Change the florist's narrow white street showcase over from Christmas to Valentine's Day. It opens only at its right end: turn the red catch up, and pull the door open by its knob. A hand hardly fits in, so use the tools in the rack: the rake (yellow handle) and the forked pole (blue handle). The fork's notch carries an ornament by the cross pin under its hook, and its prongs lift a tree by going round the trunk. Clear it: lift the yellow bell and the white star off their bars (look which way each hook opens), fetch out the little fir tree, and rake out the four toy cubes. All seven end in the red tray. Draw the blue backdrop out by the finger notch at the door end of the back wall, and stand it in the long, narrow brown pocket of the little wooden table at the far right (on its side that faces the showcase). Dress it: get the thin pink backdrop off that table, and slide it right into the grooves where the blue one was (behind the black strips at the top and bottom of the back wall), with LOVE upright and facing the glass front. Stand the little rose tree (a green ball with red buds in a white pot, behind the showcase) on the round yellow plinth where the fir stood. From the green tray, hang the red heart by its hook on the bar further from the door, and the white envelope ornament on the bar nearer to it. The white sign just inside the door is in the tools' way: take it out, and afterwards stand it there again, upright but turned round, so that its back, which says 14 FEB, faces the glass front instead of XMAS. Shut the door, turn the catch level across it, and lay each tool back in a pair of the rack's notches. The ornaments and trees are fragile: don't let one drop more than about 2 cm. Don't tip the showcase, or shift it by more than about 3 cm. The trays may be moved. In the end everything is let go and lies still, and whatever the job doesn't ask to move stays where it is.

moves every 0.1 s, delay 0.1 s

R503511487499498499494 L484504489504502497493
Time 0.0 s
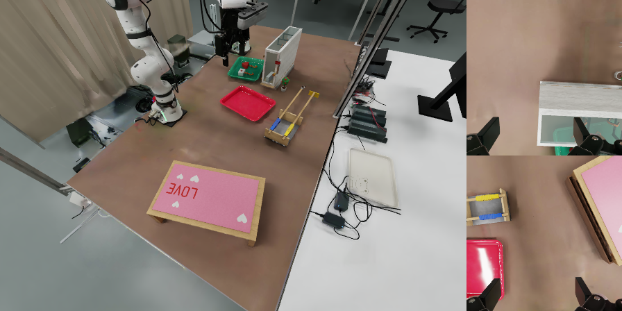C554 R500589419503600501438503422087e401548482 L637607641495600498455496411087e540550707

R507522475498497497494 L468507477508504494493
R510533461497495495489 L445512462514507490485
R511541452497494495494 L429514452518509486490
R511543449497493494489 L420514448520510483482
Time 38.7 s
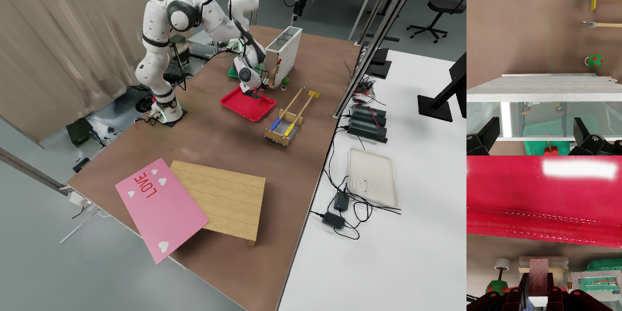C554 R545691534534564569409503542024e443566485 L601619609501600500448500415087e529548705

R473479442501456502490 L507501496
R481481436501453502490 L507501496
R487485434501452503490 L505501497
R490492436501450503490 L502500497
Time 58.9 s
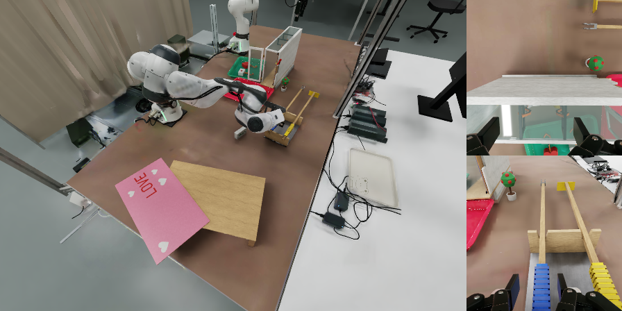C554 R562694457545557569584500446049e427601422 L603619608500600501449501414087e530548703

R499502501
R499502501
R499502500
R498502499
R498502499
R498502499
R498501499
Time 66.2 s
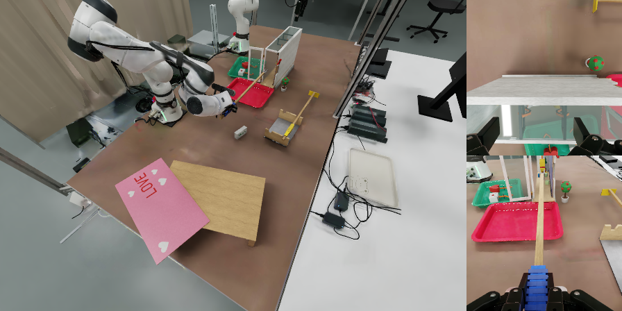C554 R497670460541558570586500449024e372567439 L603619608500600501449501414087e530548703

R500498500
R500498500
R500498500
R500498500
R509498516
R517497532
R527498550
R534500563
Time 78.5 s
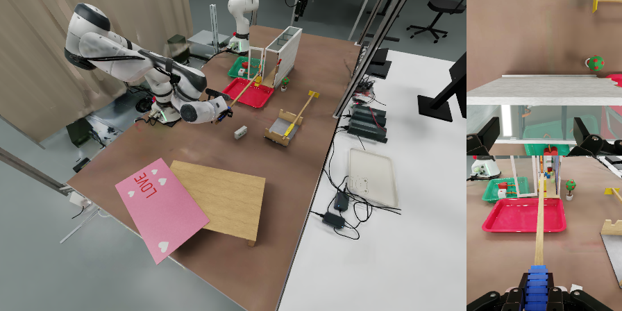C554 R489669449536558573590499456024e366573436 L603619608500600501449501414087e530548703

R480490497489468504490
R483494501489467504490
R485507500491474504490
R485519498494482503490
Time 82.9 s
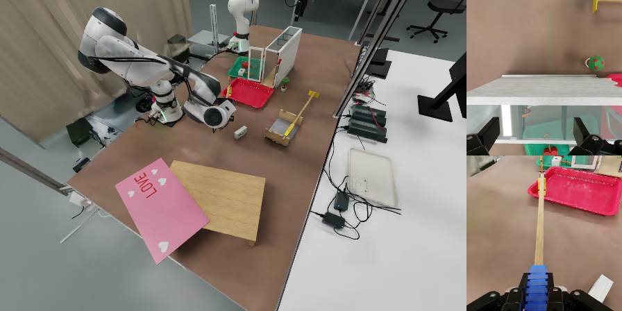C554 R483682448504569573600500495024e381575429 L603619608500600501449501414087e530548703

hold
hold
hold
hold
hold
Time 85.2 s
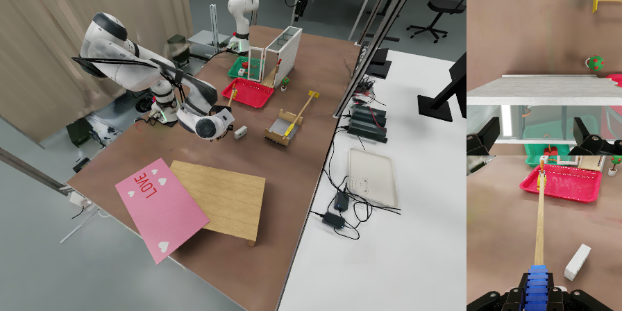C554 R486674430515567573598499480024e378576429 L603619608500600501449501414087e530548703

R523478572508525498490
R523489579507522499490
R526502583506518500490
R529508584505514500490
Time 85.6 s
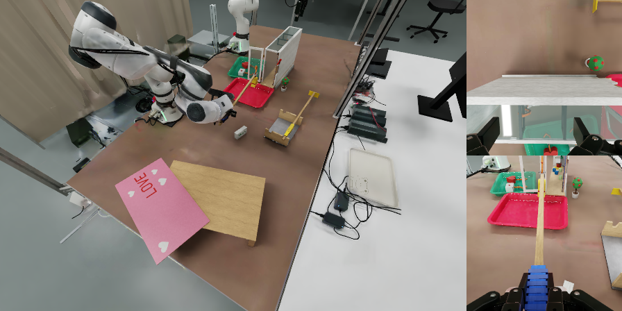C554 R494667448533561572592498460024e372571435 L603619608500600501449501414087e530548703

R533508579504510500490
R536505574503507500490
R541500570503504499490
R544496568503503499490
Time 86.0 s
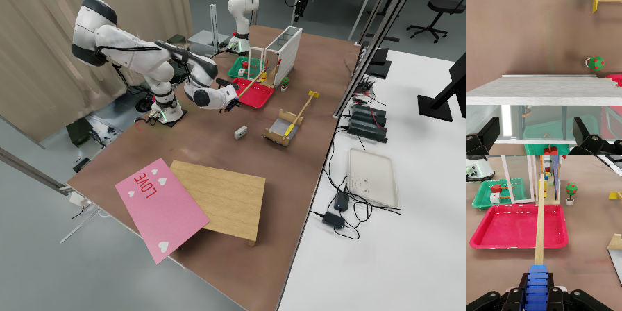C554 R504671475539560569587499451024e377570435 L603619608500600501449501414087e530548703

R545493566504502498490
R545492564504502498490
R544492563504501498490
R544493562505501499490
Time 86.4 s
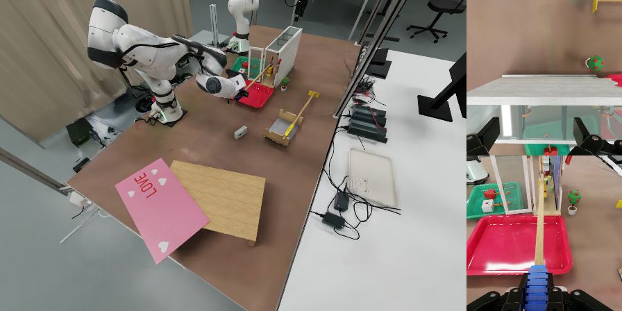C554 R515671495540561569587498451024e391571433 L603619608500600501449501414087e530548703

R544495559505502499490
R545495556505502499490
R540495546505502499490
R534496538505502499490
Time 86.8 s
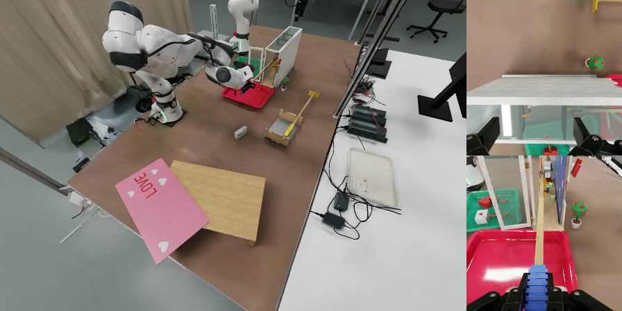C554 R524670511540560569587498451024e404572432 L603619608500600501449501414087e530548703

R527496526505502500490
R522497518505502500490
R518497511504502500490
R516498508504502500490
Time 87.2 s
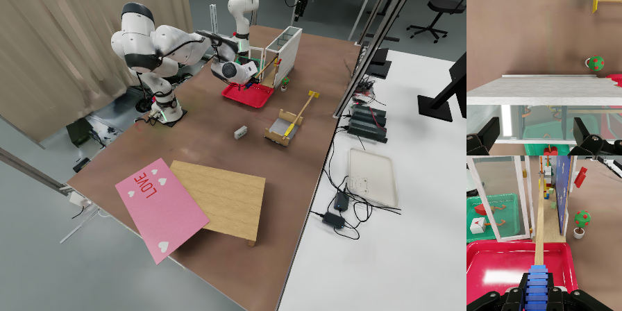C554 R530670521540560569587498451024e414574433 L603619608500600501449501414087e530548703

R513498505504502500490
R511498503504502500490
R509498502503502500490
R509499501503502500490
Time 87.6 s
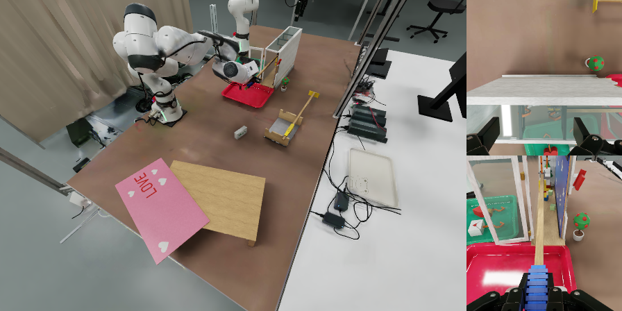C554 R531670522541559570587498451024e416575434 L603619608500600501449501414087e530548703

R508499502503501500490
R508499502503501500490
R507499502503501500490
R505499502
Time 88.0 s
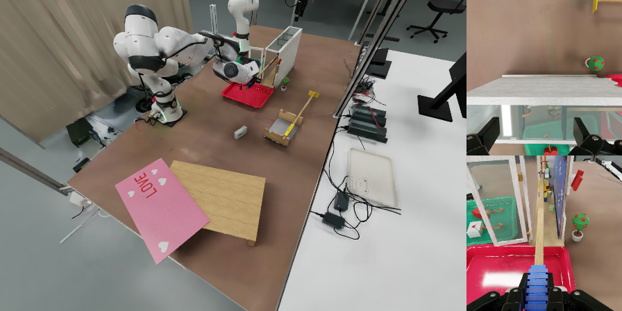C554 R532670522541559570587499450024e416575433 L603619608500600501449501414087e530548703

R503499501
hold
hold
hold
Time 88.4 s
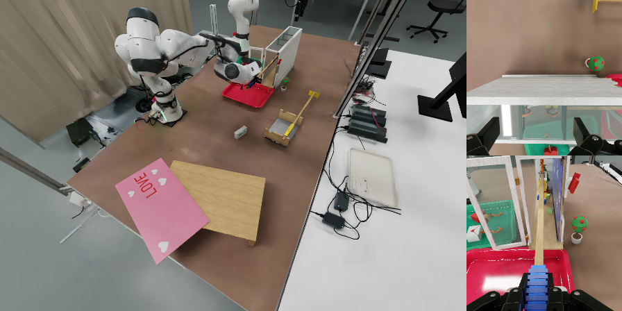C554 R533669522541557571586500449024e418577432 L603619608500600501449501414087e530548703

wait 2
R499506499499499499490
R499513499498498497490
R491513490499497498490
R483511483500496499490
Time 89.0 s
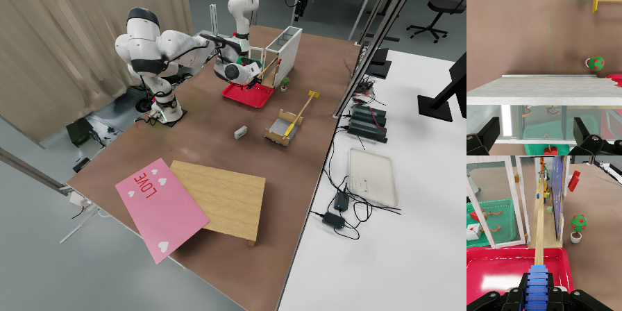C554 R533672521542558570587499450024e417577432 L603619608500600501449501414087e530548703

R475504473500497499490
R468499465499497500490
R461496457499497500490
R457494453499496500490
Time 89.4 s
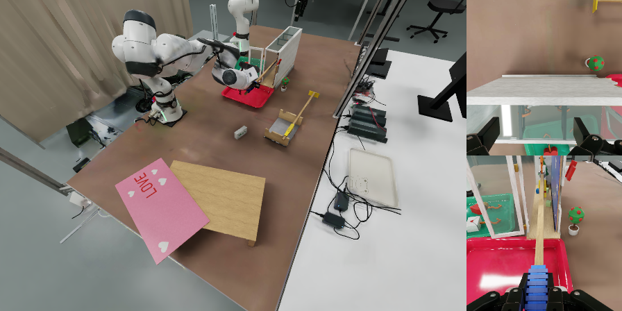C554 R530673514542557570586499450024e412578430 L603619608500600501449501414087e530548703

R451496446498496500490
R446499442497497501490
R444500438497497502490
R444501438497496502490
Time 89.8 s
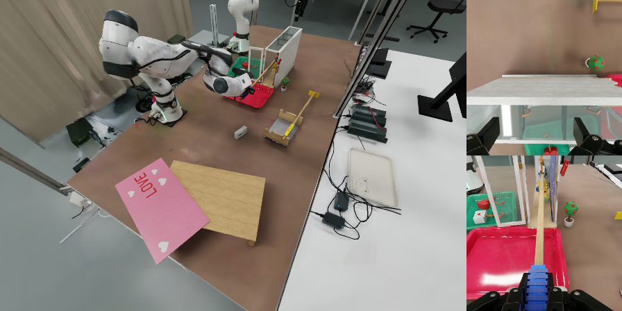C554 R520671496543556571586498450024e395577427 L603619608500600501449501414087e530548703

R444502438498496503490
R444503439498496503490
R445503440498497503490
R446502440498497503490
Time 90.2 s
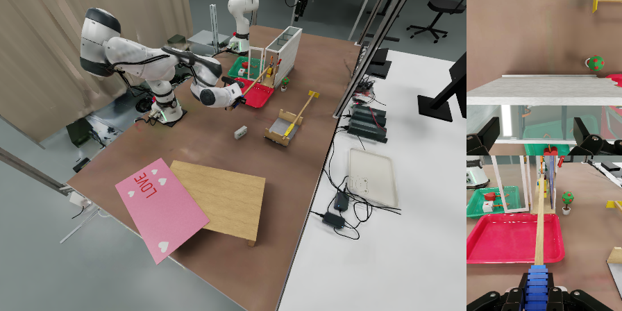C554 R508671475543556571586498450024e377576429 L603619608500600501449501414087e530548703

R448502441498497503490
R448503442499497503490
R451499450497490504490
R453494458495482505490
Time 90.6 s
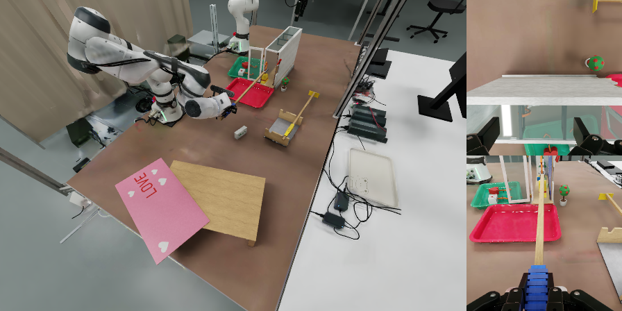C554 R496671456543556571586498450024e366576433 L603619608500600501449501414087e530548703

R463489475492475506490
R471487487490471506490
R477491496489469507490
R480493501488468507490
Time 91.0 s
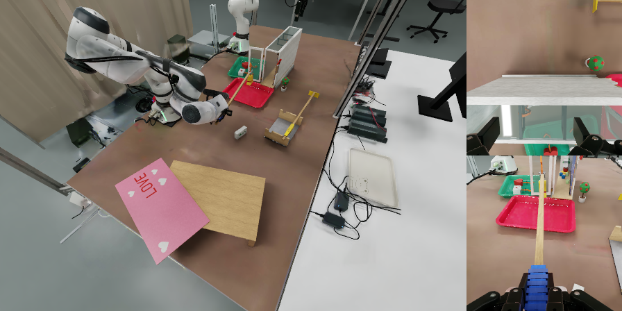C554 R487667448528560575595496468024e365576433 L603619608500600501449501414087e530548703

R483507500490475507490
R484519498492483506490
R484525495495490506490
R482525494497494505490
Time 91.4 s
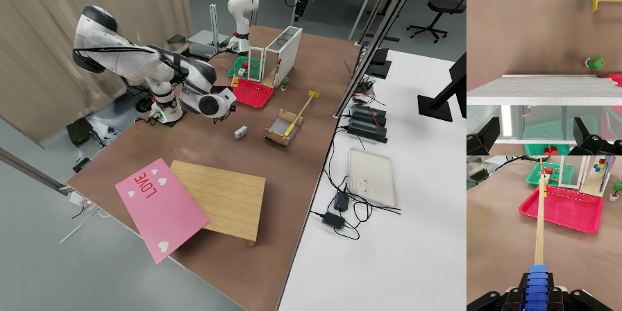C554 R486668449509567574600496491024e374574431 L603619608500600501449501414087e530548703

R483520493498496504490
R486516494498497504490
R488511495498497503490
R490508496498498503490
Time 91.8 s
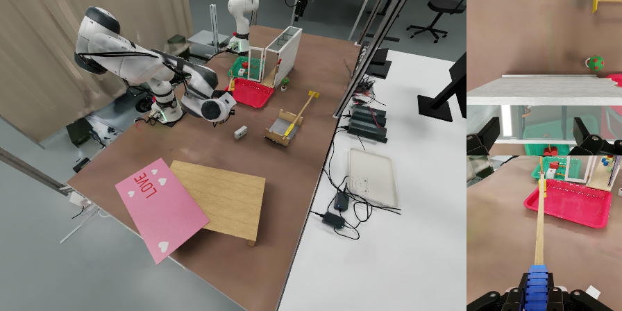C554 R484672449507567574600498492024e376575430 L603619608500600501449501414087e530548703

R491506497498498503490
R491505496498498503490
R491505496498498503490
R490505496498498503490
R491505497499498503490
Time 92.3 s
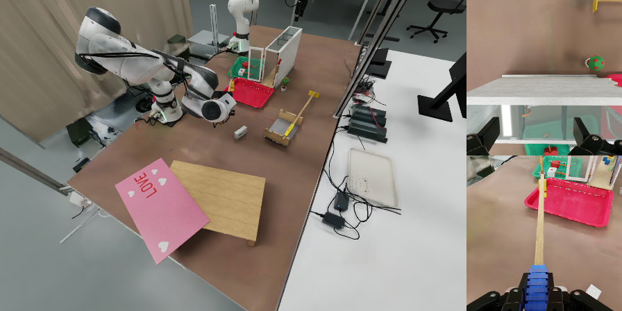C554 R484673448507567574600498493024e376575430 L603619608500600501449501414087e530548703

R492503498499498502490
R494501499
R496500500
R497499500
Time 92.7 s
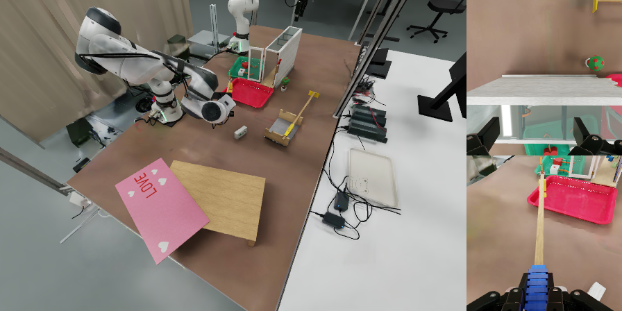C554 R483674448505568573600499494024e377575430 L603619608500600501449501414087e530548703

hold
hold
hold
hold
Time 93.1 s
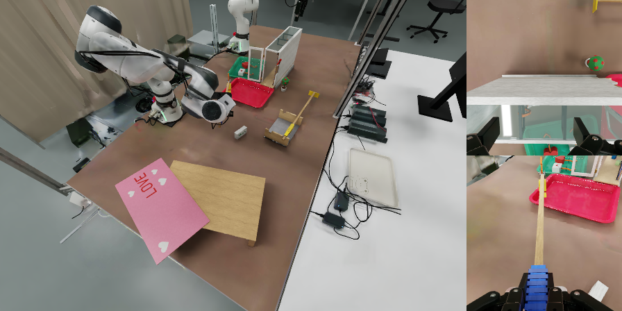C554 R482674447504569573600500495024e377574431 L603619608500600501449501414087e530548703

R501499501
R501499501
R501499501
R501499501
R501499501
R501503501
R501508501
R501513501
R501517501
R502520501
R503521500
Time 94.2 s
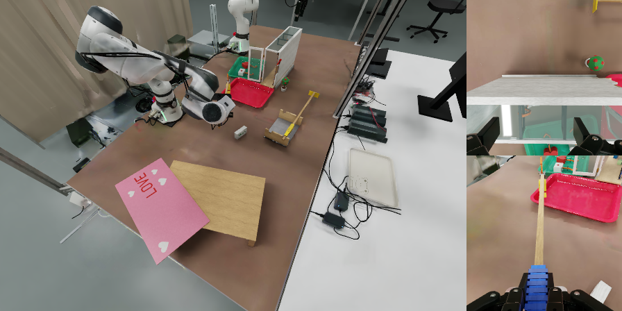C554 R481676448503568573600501495024e378574431 L603619608500600501449501414087e530548703

R504521500
R505520500
R505518501
R505516502
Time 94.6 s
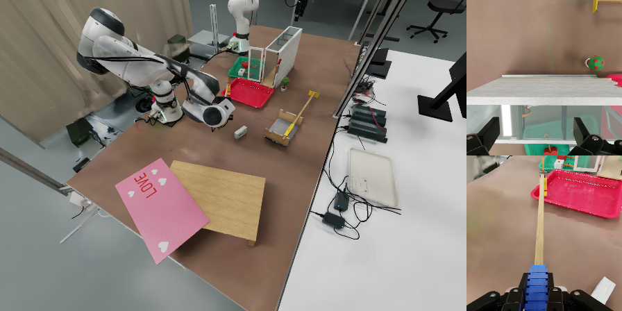C554 R481680447502568573600501496024e379575430 L603619608500600501449501414087e530548703

R505513502
R505511502
R504509501
R504508501
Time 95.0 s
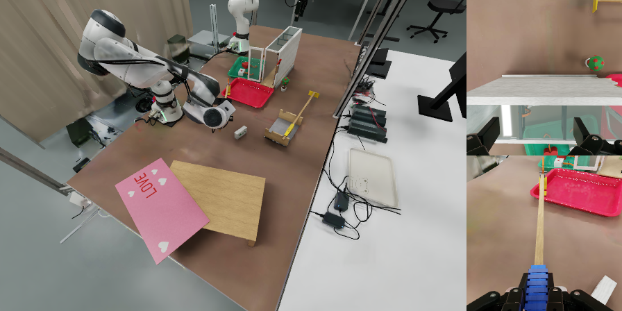C554 R481681447503568573600501495024e380576429 L603619608500600501449501414087e530548703

R504508501
R504508501
R503507502
R502505503
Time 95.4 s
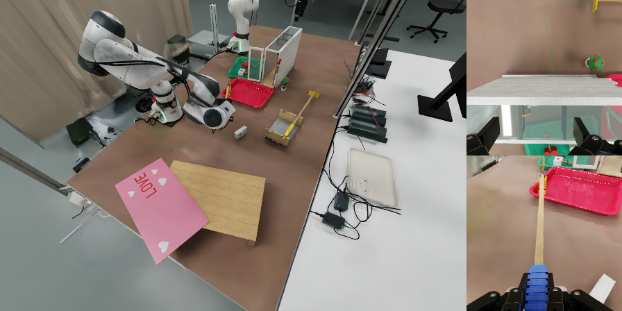C554 R482683447503569573600500495024e379577428 L603619608500600501449501414087e530548703

R502503503
hold
hold
hold
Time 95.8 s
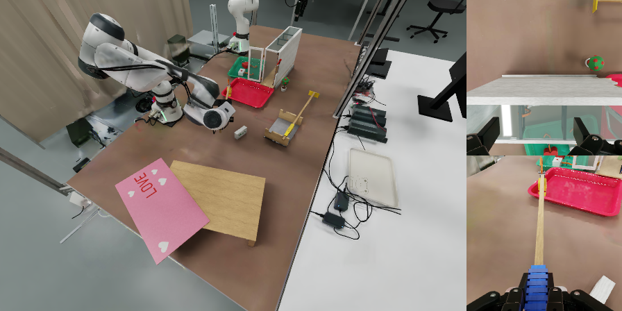C554 R482684448504568573600499495024e379578427 L603619608500600501449501414087e530548703

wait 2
R498497494501500502490
R497496490501499503490
R497496485501499503490
R496496483502499503490
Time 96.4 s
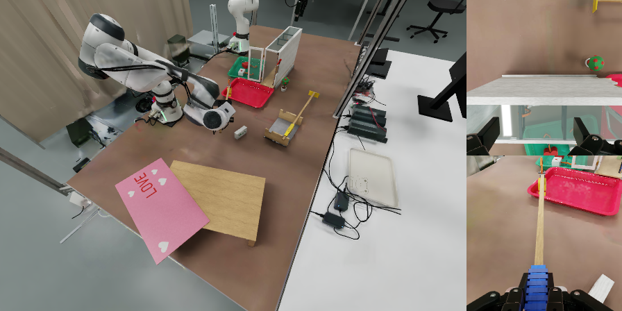C554 R482684447505568573600499495024e379578427 L603619608500600501449501414087e530548703

R496497481502499502490
R496497480
R496496479
R496496479502498501490
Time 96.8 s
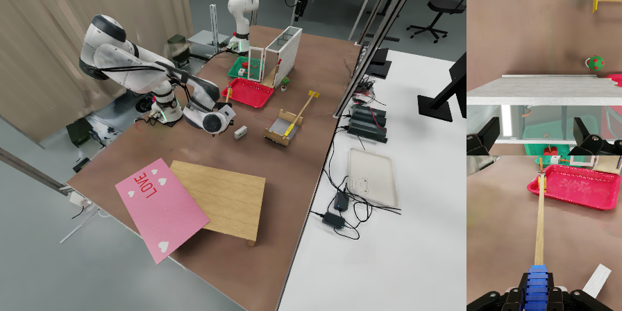C554 R482684441504568573600501494024e380579426 L603619608500600501449501414087e530548703

R496496475502497500490
R495496471502497500490
R496496473502497499490
R496495476502497499490
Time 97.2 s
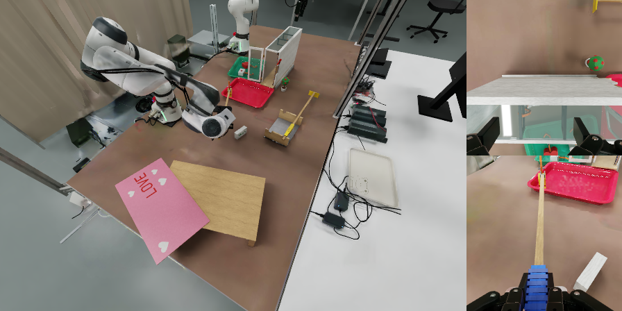C554 R482684434504569573600502493024e381580425 L603619608500600501449501414087e530548703

R497497483502498499490
R498499488501499498490
R497500493
R497499496
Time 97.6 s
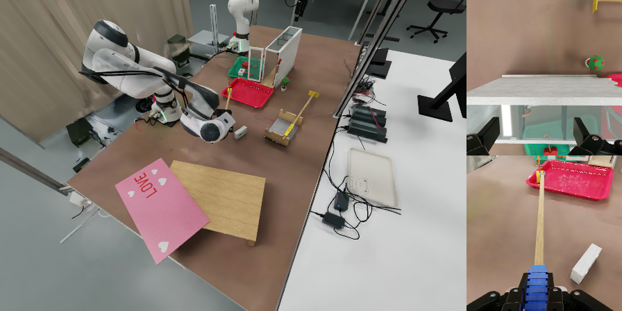C554 R482684430505569573600501492024e381582424 L603619608500600501449501414087e530548703

R497499496
R497498496
R497498496
R497498497
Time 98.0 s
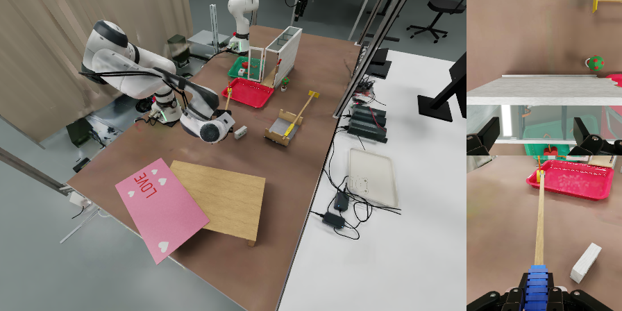C554 R482684429505569573600500493024e381582424 L603619608500600501449501414087e530548703

R497498499
R498499500
hold
hold
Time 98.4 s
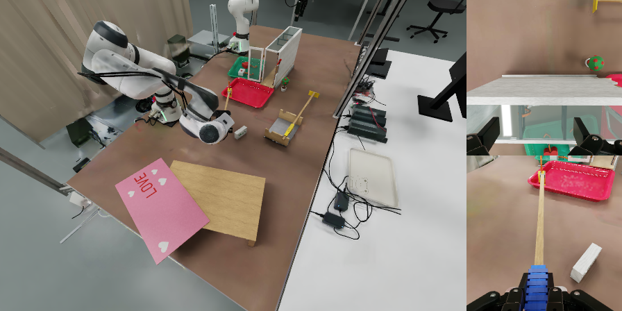C554 R481684429505568573600500494024e381582423 L603619608500600501449501414087e530548703

hold
hold
hold
R512495492
R523490485
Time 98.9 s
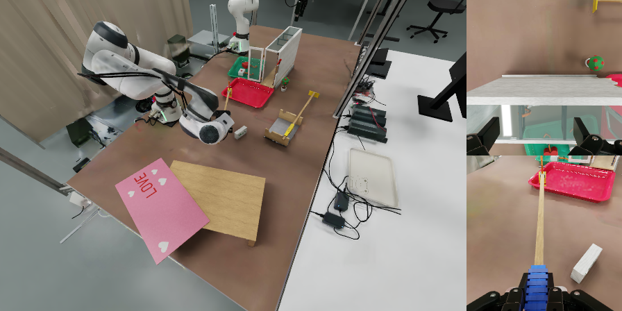C554 R481683429505568573600500494024e382583423 L603619608500600501449501414087e530548703

R531480490501505500490
R534472500503512500490
R523465525506521500490
R512462543507527500490
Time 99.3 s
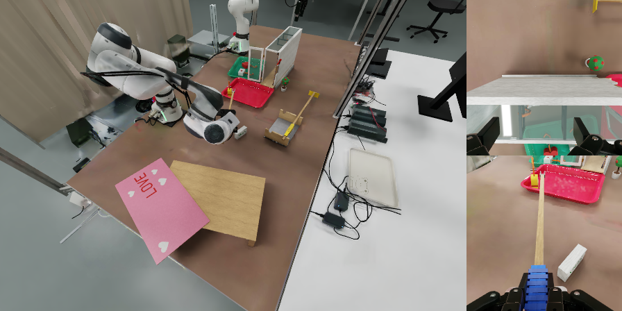C554 R490677428510566575599498488024e382582424 L603619608500600501449501414087e530548703

R505468561507530500490
R499477572505530501490
R505494580504525503490
R512508584503521504490
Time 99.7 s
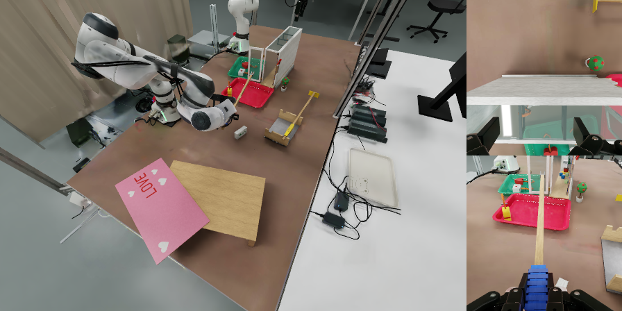C554 R495665445532557575593495464024e373577429 L603619608500600501449501414087e530548703

R522515582502516505490
R528516579501513505490
R532511572500510504490
R536507568500508504490
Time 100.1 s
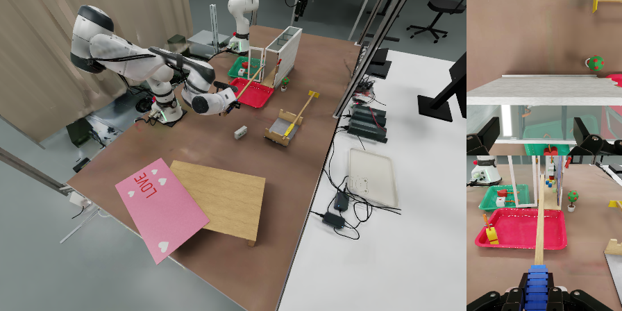C554 R501668467539556574589497455024e372574432 L603619608500600501449501414087e530548703

R537504563500506503490
R538502561500505503490
R538500559500505502490
R538500558501505502490
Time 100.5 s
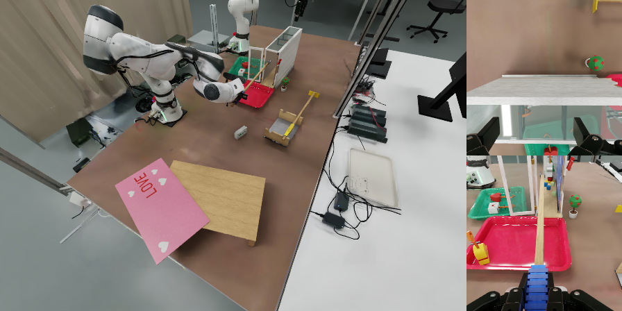C554 R513670489539557572589498454024e386574430 L603619608500600501449501414087e530548703

R537500557501505502490
R538501555502505502490
R538501550502505502490
R537500546502505501490
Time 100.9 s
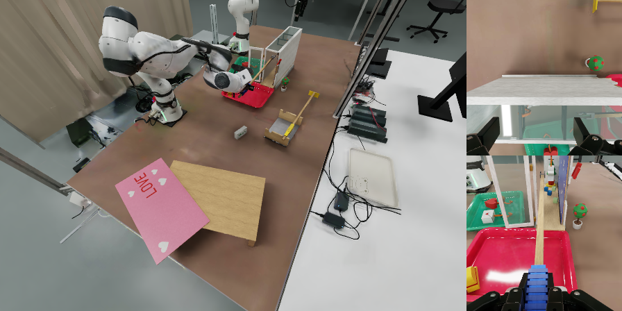C554 R521670506539558572589498454024e399575429 L603619608500600501449501414087e530548703

R531500536502505501490
R526499528502506501490
R520499518502506501490
R516499512502506502490
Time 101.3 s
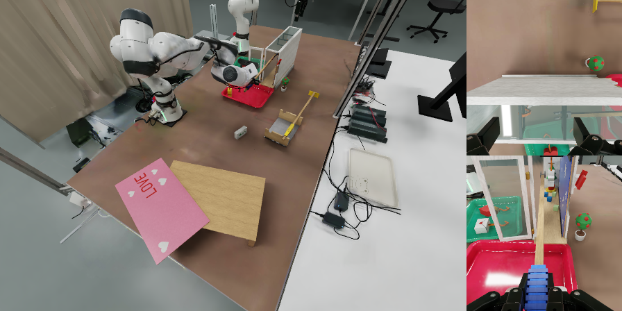C554 R529670519539557572589498454024e412577430 L603619608500600501449501414087e530548703

R512500506501505502490
R510500504501505502490
R508500501501505501490
R507499499501506501490
